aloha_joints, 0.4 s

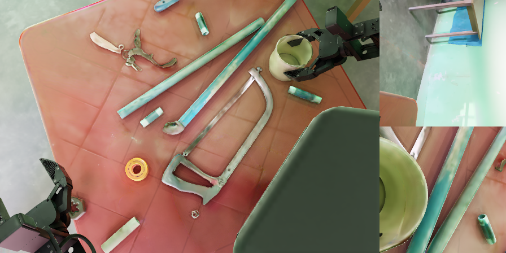R joints 52 -24 -39 -118 -12 19 51, 249 -437 54, 60 35 -72, 50 -86 0, 93. L joints 19 13 3 -137 14 38 -1, 487 229 211, 96 -14 -25, -14 -99 -1, 108. Camera 169 61 836, 18 -21 -96, -75 -66 0
[0.330, 0.235, 0.051, -2.388, 0.237, 0.658, -0.020, 1.00, 0.906, -0.423, -0.682, -2.053, -0.210, 0.324, 0.885, 0.86]

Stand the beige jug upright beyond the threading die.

[0.330, 0.235, 0.051, -2.388, 0.237, 0.658, -0.020, 1.00, 0.958, -0.421, -0.791, -2.192, -0.270, 0.439, 0.920, 0.64]
